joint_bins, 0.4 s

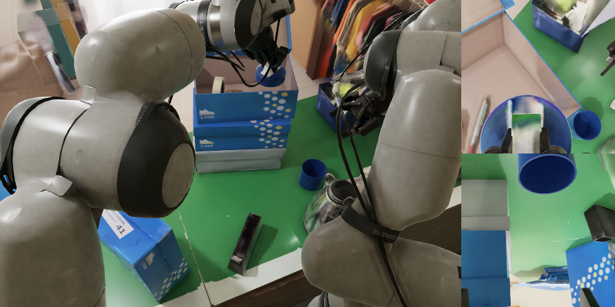R joints -36 41 -16 -95 48 84 33, 463 -508 236, 13 83 -54, -98 20 8, 89. L joints -32 30 -12 -81 -10 133 18, 573 -327 427, 14 -42 -89, -83 -55 13, 23. Camera -97 58 1003, 58 -24 -78, -38 -93 0

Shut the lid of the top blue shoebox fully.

125 124 129 140 145 114 168 255 128 161 131 169 132 121 137 0
